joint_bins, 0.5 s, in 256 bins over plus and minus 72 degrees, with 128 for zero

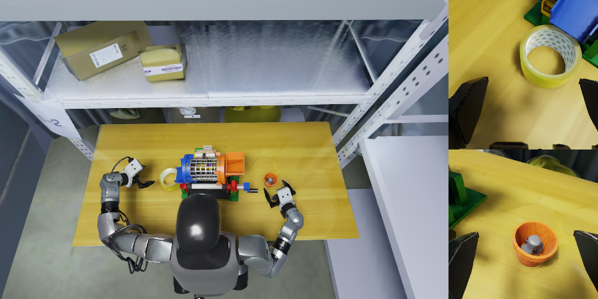R joints -3 -16 -39 -14 5 16 60, 271 -272 107, 89 33 -30, 38 -92 10, 80. L joints -33 76 -10 21 -35 19 -70, 312 265 124, 44 -61 -66, -81 -59 0, 80. Camera -82 -38 1116, 46 -2 -89, 0 -100 2

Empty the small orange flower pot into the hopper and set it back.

124 131 126 151 128 113 127 254 128 128 128 128 128 128 128 250
